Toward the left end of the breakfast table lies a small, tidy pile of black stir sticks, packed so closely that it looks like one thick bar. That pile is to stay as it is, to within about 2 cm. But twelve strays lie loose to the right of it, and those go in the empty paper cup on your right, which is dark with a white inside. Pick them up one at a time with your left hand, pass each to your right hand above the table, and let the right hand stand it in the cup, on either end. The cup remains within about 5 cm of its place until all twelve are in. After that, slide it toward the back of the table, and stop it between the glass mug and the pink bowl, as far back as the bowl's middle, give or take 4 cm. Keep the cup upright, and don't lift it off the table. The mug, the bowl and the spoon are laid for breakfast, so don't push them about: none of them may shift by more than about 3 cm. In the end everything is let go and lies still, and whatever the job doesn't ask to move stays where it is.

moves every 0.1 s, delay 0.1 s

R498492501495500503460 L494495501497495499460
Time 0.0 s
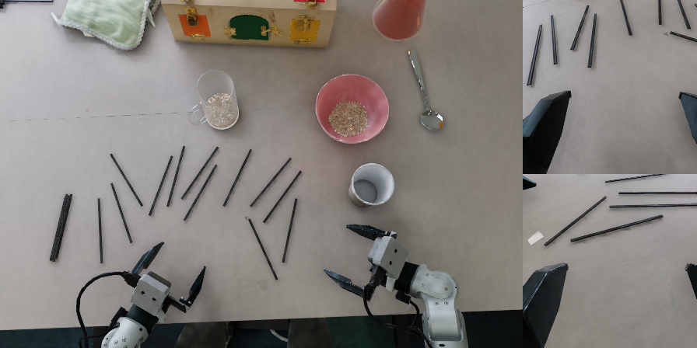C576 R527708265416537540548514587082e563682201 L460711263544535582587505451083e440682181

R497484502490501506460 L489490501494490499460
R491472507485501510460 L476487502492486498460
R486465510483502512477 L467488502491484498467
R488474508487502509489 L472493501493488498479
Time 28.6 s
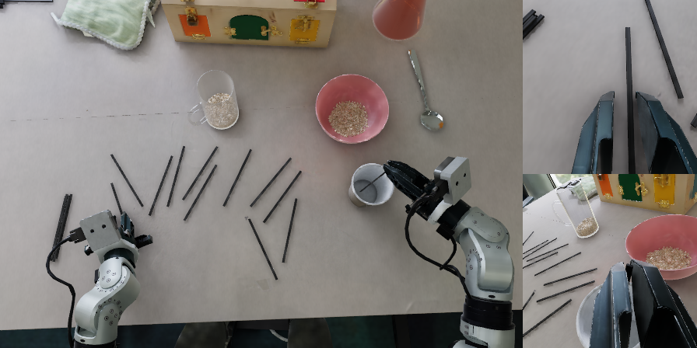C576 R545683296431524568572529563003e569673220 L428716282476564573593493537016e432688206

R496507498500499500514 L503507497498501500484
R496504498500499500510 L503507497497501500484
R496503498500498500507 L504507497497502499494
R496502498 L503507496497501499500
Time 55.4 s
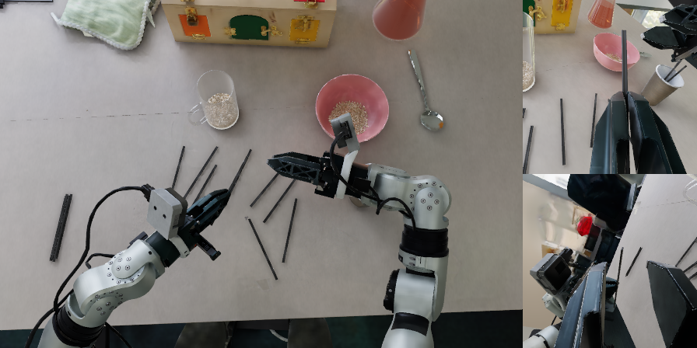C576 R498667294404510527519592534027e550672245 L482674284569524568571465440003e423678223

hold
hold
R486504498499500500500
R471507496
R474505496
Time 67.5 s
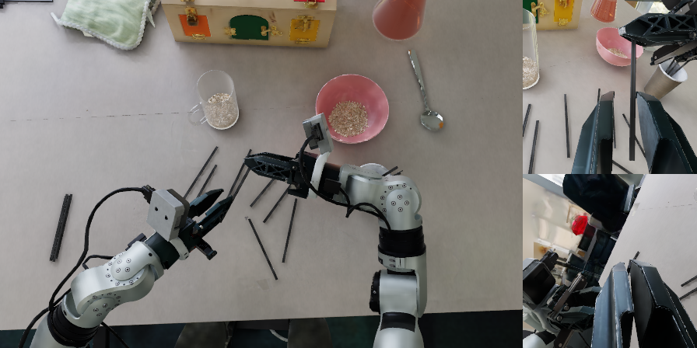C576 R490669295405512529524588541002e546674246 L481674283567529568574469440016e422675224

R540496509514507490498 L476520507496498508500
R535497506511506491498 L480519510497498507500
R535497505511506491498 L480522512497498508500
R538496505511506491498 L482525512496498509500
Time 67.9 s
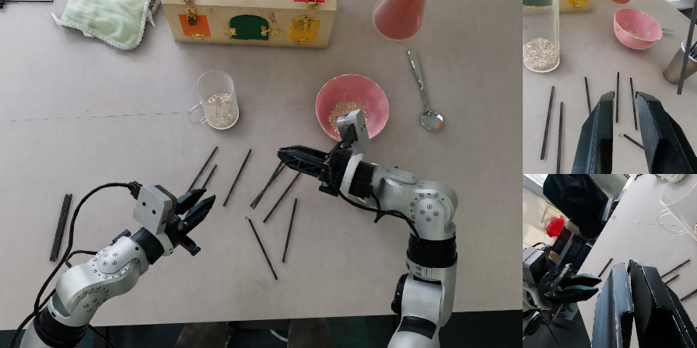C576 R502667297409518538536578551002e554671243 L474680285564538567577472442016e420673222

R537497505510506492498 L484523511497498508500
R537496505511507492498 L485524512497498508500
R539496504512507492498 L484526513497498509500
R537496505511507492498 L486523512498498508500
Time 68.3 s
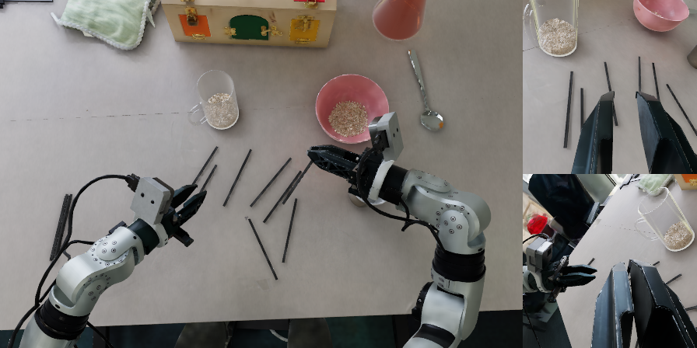C576 R514666297413521544546567558002e561669239 L470689288559547566580477444016e420672223

R538495505512507492498 L487525512497498508500
R541495505512508491498 L488526514498498508500
R540496505512508491498 L489523513498498507500
R535496504511507492498 L490522512498498507500
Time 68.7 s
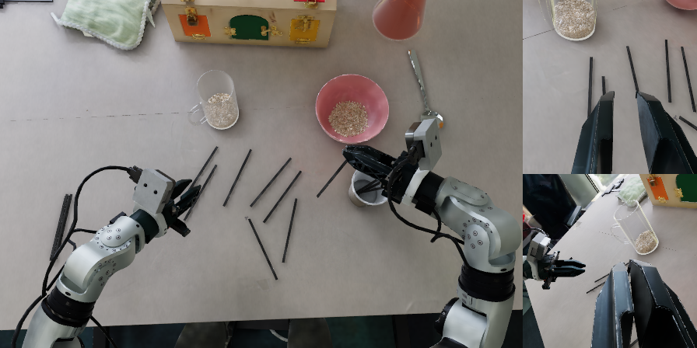C576 R527664297418524552556555562002e567666234 L466698292554554565583482446016e421673226

R532498504510506493498 L492519511498499506500
R532498504509506493498 L493518510498499506500
R528498504508506494498 L493515508499499505500
R523498504506506496498 L495510507500499504500
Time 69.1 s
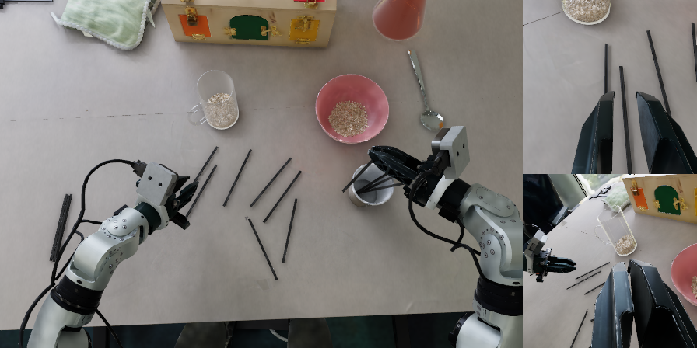C576 R535664297422524557561545565002e570664229 L464705295549560563584486448016e423674228

R519500503506506496498 L496507506500499504500
R518500503506505495498 L497505506500499504500
R518501503507505495498 L498505506500499504500
R517500504507505495498 L498505505500499504500
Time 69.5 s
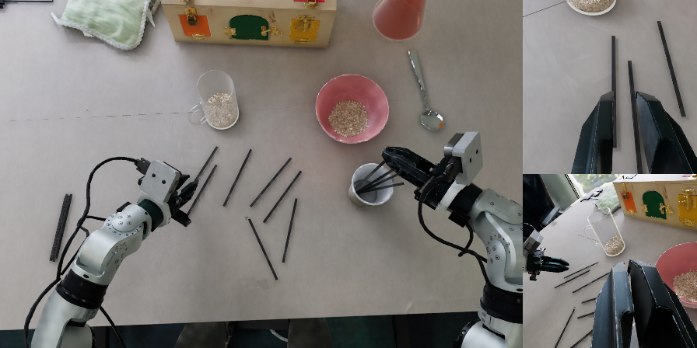C576 R540664297424523561565539566002e571664227 L464708297547563562585488448016e424675230

R516501503506506495498 L497504505500499504500
R516500503506505495498 L497504505500499504500
R514500503505505496498 L497503505
R512499503503504496498 L498501504
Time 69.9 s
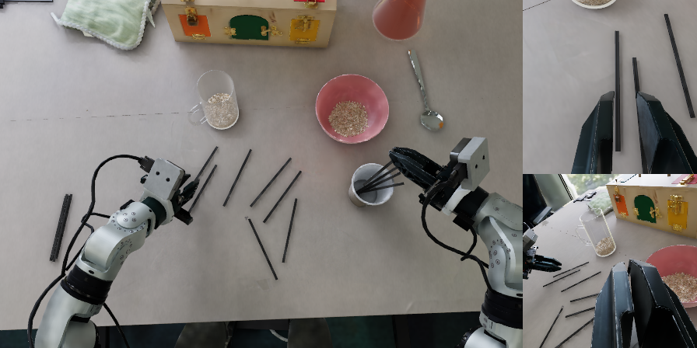C576 R543665297426522564567533566002e572665225 L464710297544565561585491448016e425675231

R510499503501504497498 L498498503
R508500502501503498498 L499496503
R508500502500503498498 L499496503
R508500502500503498498 L499496503
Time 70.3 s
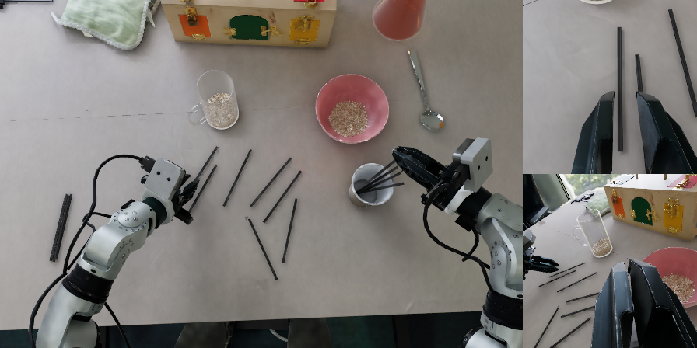C576 R543665297427522565568531566002e572665224 L463711298544566561585491449016e425675232

R507500502500503499498 L499496503
R504500502 L499497502
R503500501 L499497502
L499498501
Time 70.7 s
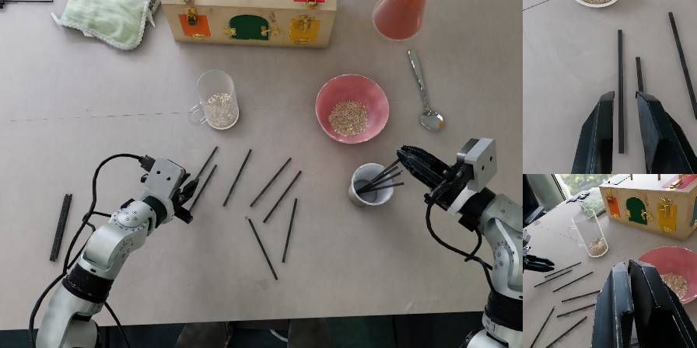C576 R545665297429523567570530565002e572664224 L463711298543565562585492449016e425675232

hold
hold
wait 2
L501506501
L503511503
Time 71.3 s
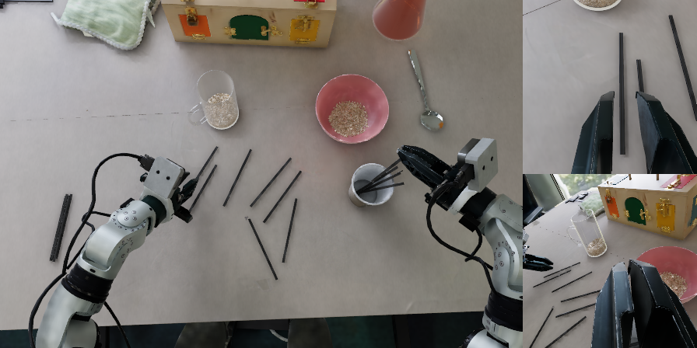C576 R545665297429523567570530564002e572665224 L463710298543565563585492449016e425675232

R499510499 L503518504
R498520499 L503520503
R495529499 L503519502
R493534498 L503517502
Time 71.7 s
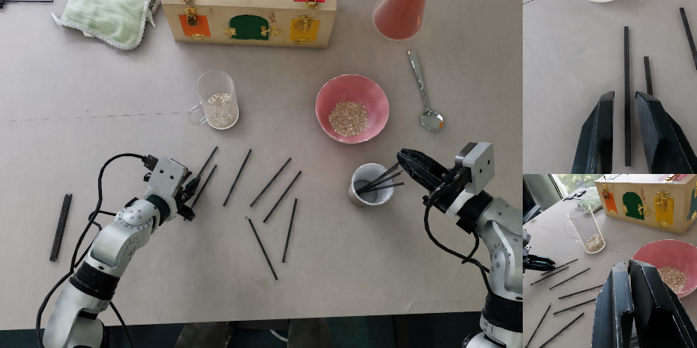C576 R546669297430523568571531563002e572667223 L464715300542565563586493450016e427677232

R492535497 L502513501
R493534497 L501511498
R494526498 L501511495496500501500
R495521498 L501511494496500501500
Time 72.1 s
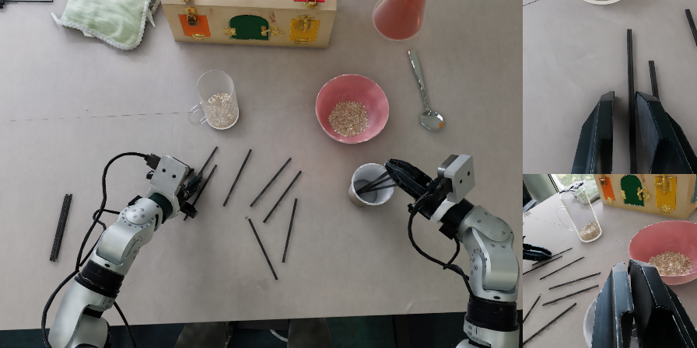C576 R544681296430523568571530563002e570672220 L464716302543563565586494449016e428678233

R495511499501499499514 L501511494496500500483
R496506499500499500511 L502510493496501500483
R496502499500499500508 L501510493496500500494
R496501499 L500511493495500501500
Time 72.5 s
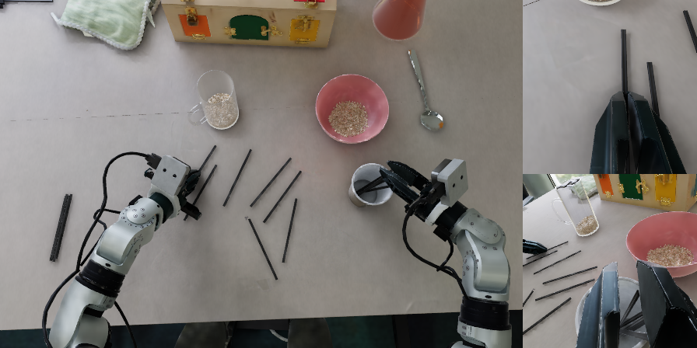C576 R544685296431523568572529563012e569674220 L465716302544562565586493449003e428678233

R496501499 L500511493496500501500
R496501499 L500510493496500501500
R495494499496497504500 L502502493497501498498
R495486499491495507500 L504494492499501495498
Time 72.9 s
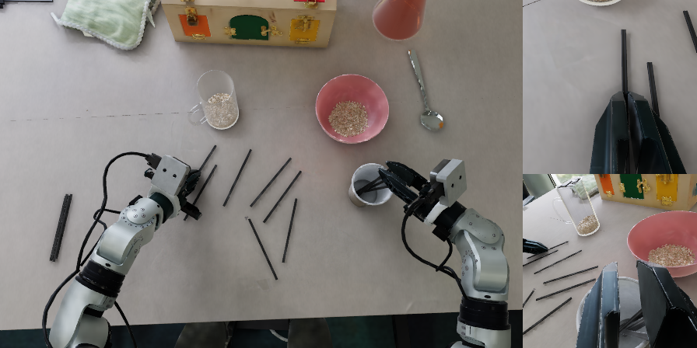C576 R544685296430524568571530563012e569673220 L465716302544562565586493449003e428678232

R487478497485493511515 L510480488501502490498
R480475496482492513515 L515466488503502488498
R470480494482492514510 L521456489506503487498
R466486495482492513500 L523456488506502487498
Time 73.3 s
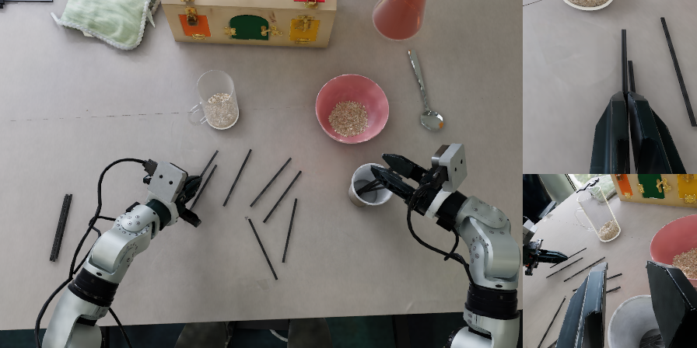C576 R539677296423524559562546563026e569670225 L467711298549559564584487448003e426678229

R471492495486494510500 L520466489505502489498
R469494495486494510500 L520466489504502490498
R467495495486494510500 L520465488504502490498
R469494496488494510500 L518469488504502491498
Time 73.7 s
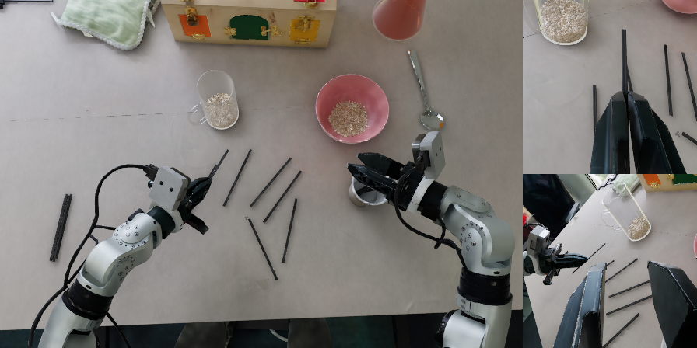C576 R528674296416523549551563558027e567669231 L473699294556549567582480446003e424677227

R469495495487493509500 L519468487504502491498
R467495495486493510500 L521466487504502490498
R469494495487493509500 L520470487503502490498
R473494495488494509500 L518473488503502491498e505507500
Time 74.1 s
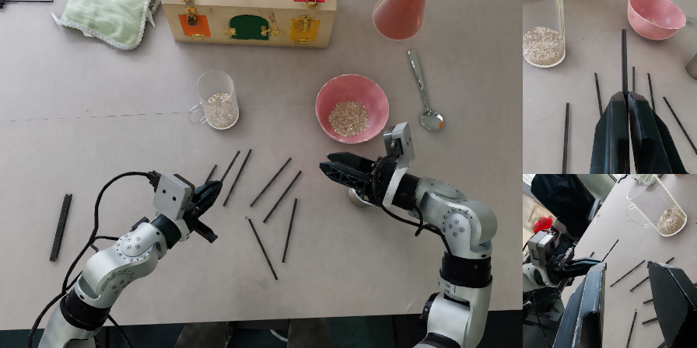C576 R517673295411520540540576551027e562671237 L478688290561540568579475444003e424678226

R476492496490495508500 L515476489503502492498
R477491496491495508500 L515478489502502492498
R481491497493496507500 L512482491502502494498
R486492498495497505500 L510486493501502495498
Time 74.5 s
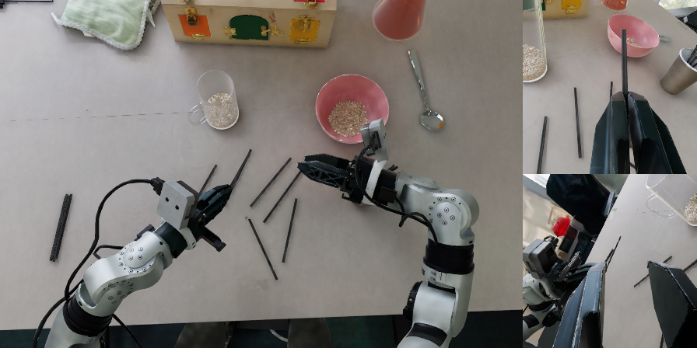C576 R509672295407517534531584543027e557672241 L483681287565533569576471442003e426679226

R488491498495496506500e499495505 L508488495502502495498
R490490497495496506500e500493505 L508489495501502495498
R490491497495496505500 L507489495501501495498
R490491497495496505500 L507491495501501495498
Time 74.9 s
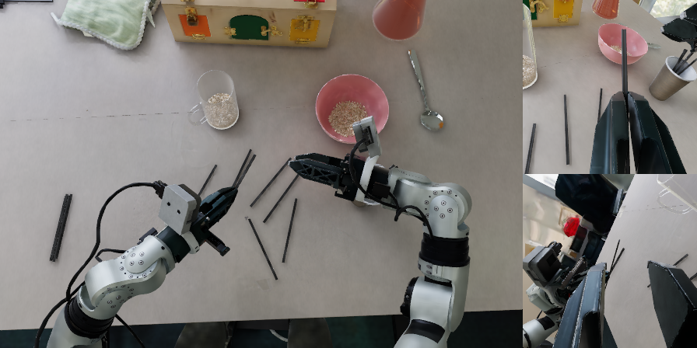C576 R506670294406514531526588539027e556671243 L485677285567529568574469441003e426680227

R490491498496496505500 L507490496502501494498
R490492497495496505500 L507491496501502494498
R492493497496497505500 L505493497501501496498
R494493497498497504500 L504496497500501497498
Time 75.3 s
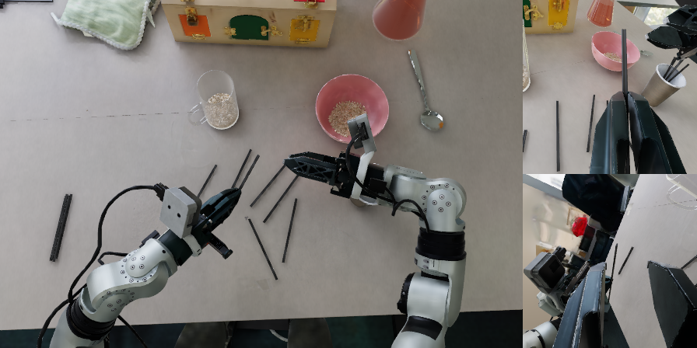C576 R504669294405512528521591534028e555670244 L486675284568525569573467440003e427681226

R496494498500498502500 L503497498
R496495498 L502498498
R496495498 L502499498
R496495498 L502499498
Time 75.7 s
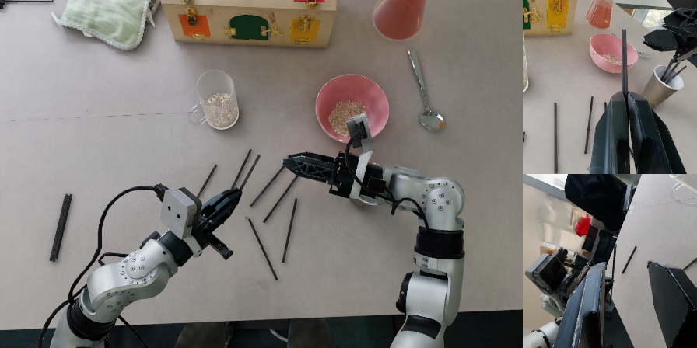C576 R504669294404511527520592533028e555670244 L487674284569524569572466440003e427681226

R497496498 L502500499
R498497498
R499498499
hold
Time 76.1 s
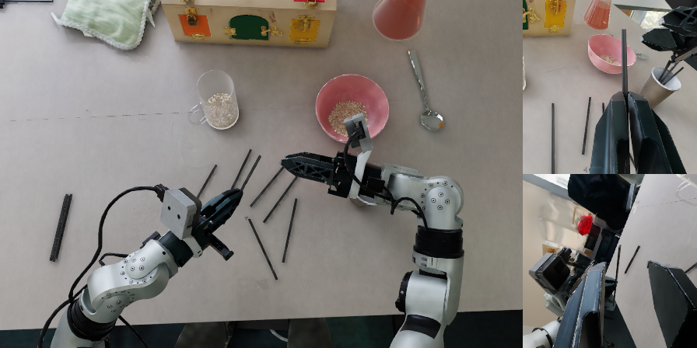C576 R503667294404510526519592534028e554670245 L487673284569523568572465439003e427681226

hold
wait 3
R485504499
R470507498
R475504499
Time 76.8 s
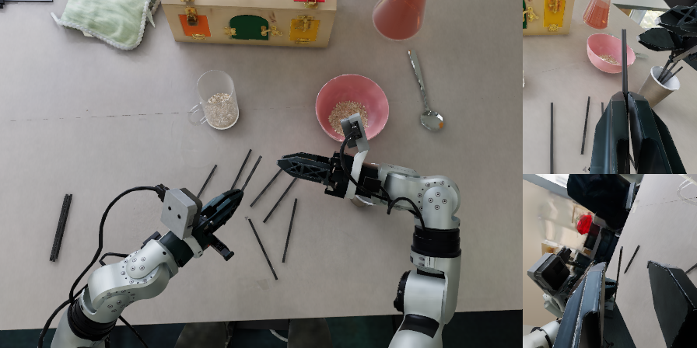C576 R500668294404510525519592534028e553670245 L487674284569523568571465439003e427681226

R480502501
R480503503
R483502502500500501472
R493502502500500500472
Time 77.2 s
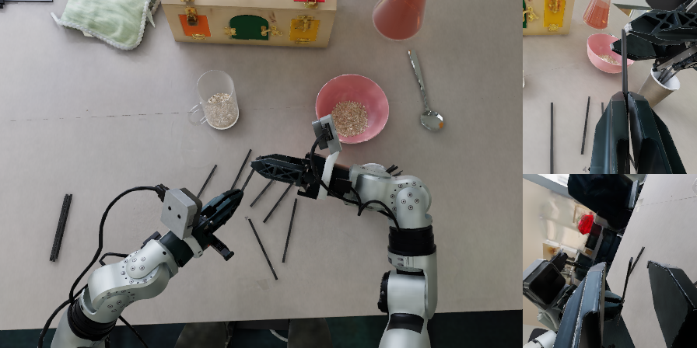C576 R491669294404509525517592534022e548673246 L487674284569523568571465439003e427681226

R500503502500501499484e495502500
Re496503500
hold
hold
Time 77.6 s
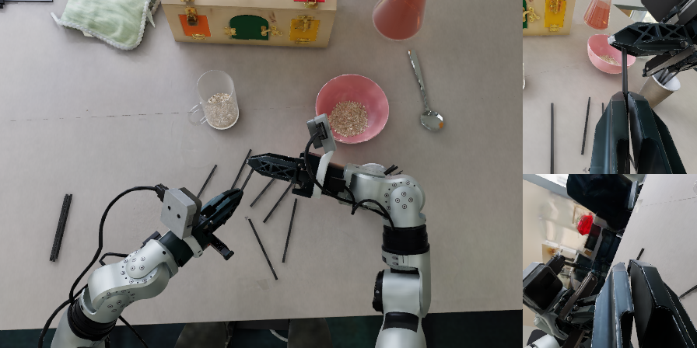C576 R490670294404510526518592534002e547674246 L487674284569523568571465440003e427681226

R503499502503501498498 L497499497499500503515
R505499505506503496498 L494497495498499505515
R515497508511505493498 L485500493496499508511
R524497511513507490498 L478502494496498508500
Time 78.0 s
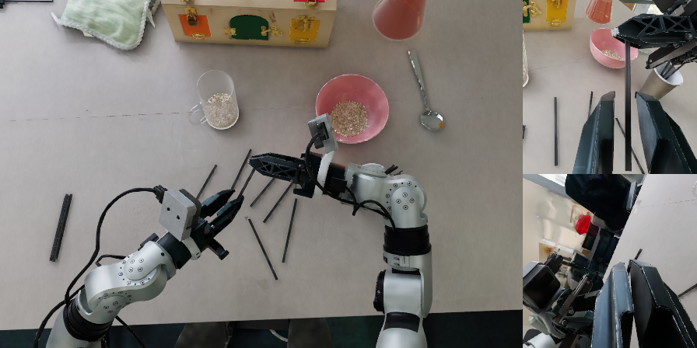C576 R491669295404511527521590537002e548673246 L486674283568528568573467440016e425679226

R535496511514508489498 L474512497496497509500
R539495509514508490498 L475518500497497508500
R532496507511506492498 L479516503498497507500
R533496505511506492498 L478518507499497508500
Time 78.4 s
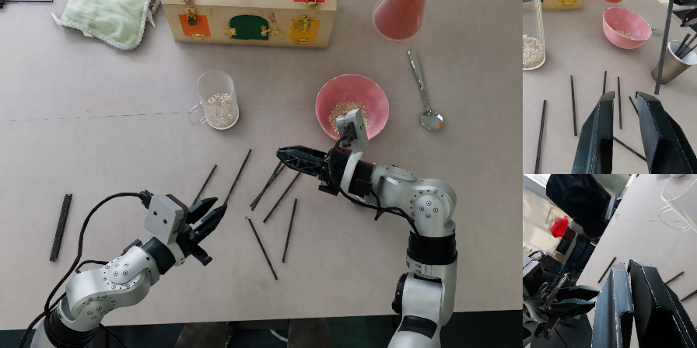C576 R502668297408518536535580549002e554671244 L479679281565538566576470443016e422676222

R537495505512506492498 L479522508498497509500
R534495505511506492498 L481521507498497508500
R534495504511506492498 L482523507498497509500
R537495503512507492498 L482527507497497509500
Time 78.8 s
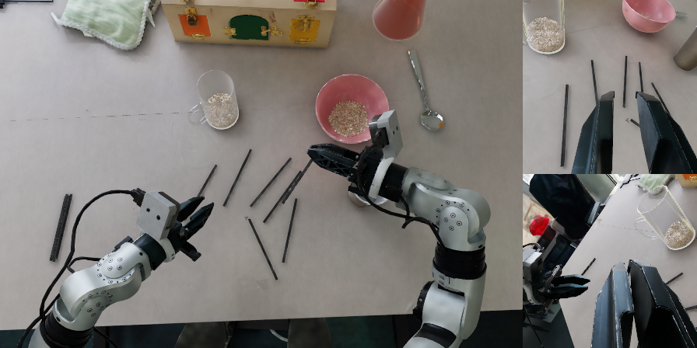C576 R513666297412521543544570556002e561668240 L473686282560545566580475445016e421676220

R536496504511507492498 L484524507498497508500
R535494504512507492498 L484525508498497509500
R539494504513507492498 L485527509498497509500
R537496504512507492498 L486524509498497508500
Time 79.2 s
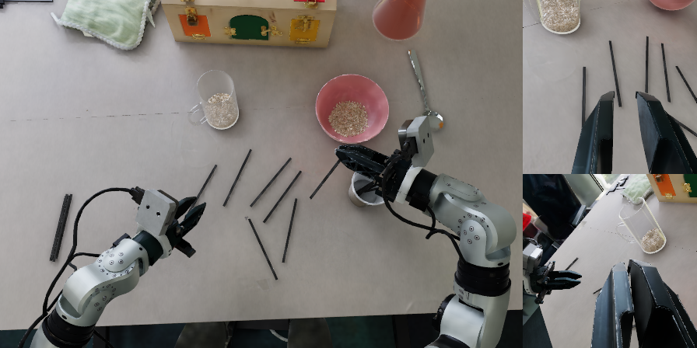C576 R524665297417523550553559561002e566666235 L469695284554553565583480448016e421676220

R533496504511506493498 L489521509499497507500
R529496503510506494498 L491518509499498507500
R530498504510507494498 L492517508499498506500
R526497503509506495498 L492514508499498506500
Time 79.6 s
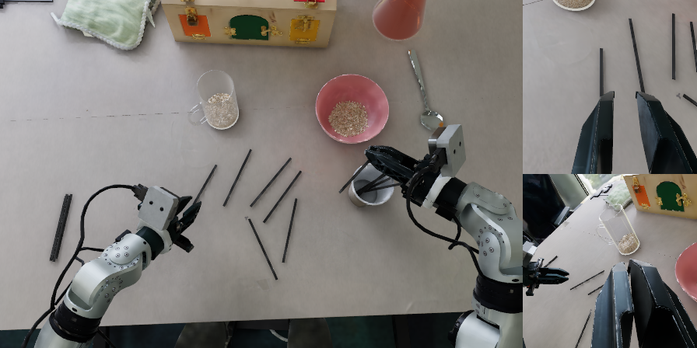C576 R534665297421524557560547564002e570664230 L466703286548559564585485450016e422677220

R521496504507505495498 L494509506500498504500
R518498503506505495498 L496507506501499504500
R517500503506505495498 L496505506501499504500
R517501503506505495498 L497505506501499504500
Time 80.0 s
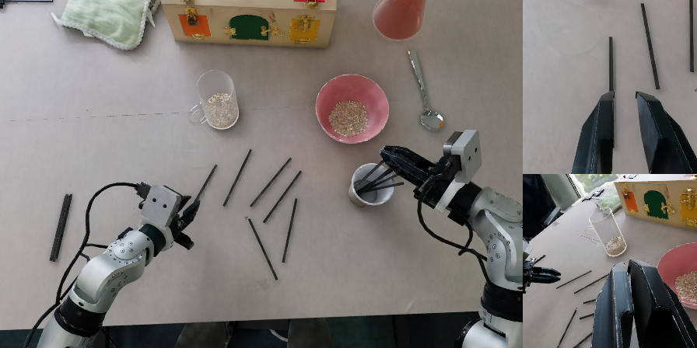C576 R539664297424523561564540565002e572663227 L465708287545563564586487451016e423677222

R516499503507505495498 L497504506500498504500
R516500503506505496498 L497505506500498505500
R516500503506505496498 L496505506500498505500
R513499503505505496498 L496503504501499504500
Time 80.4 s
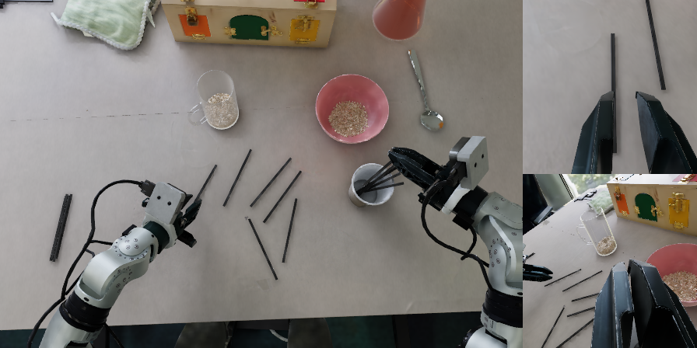C576 R542665297426523564567534566002e572664225 L465710288543565563587489451016e423678223

R510499503503504497498 L496500504
R508498502502504498498 L497498504
R508499503501504498498 L497497504
R508499503501503498498 L497497504
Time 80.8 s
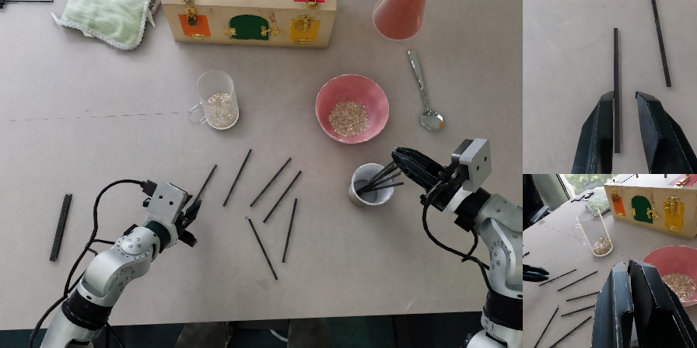C576 R543665297427522565568531566002e572664224 L465711288542566562587491452016e424678224

R508499503501503498498 L497496504
R507499502 L498496504
R504499501 L499497503
R502500500 L499498502
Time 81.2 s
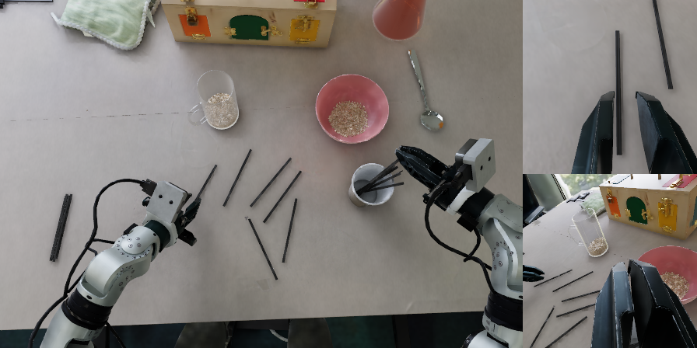C576 R545665297429523567570530565002e572664224 L464711289541566563587492452016e424678224

hold
hold
hold
hold
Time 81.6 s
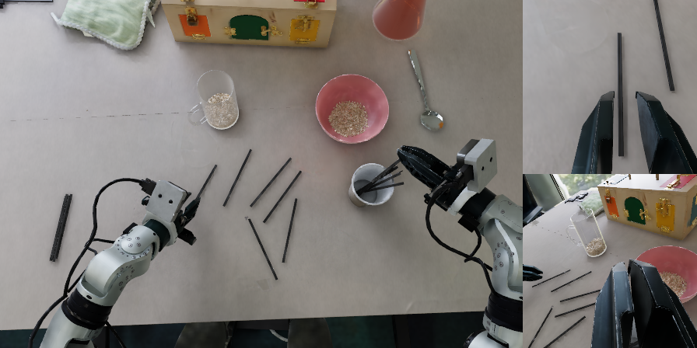C576 R545665297429523567571529564002e572664224 L464710289541565564587492452016e424678224

L501505501
L501510503
R499510500 L502517503499499499500
R498519499 L503520503
R496530498 L503519502
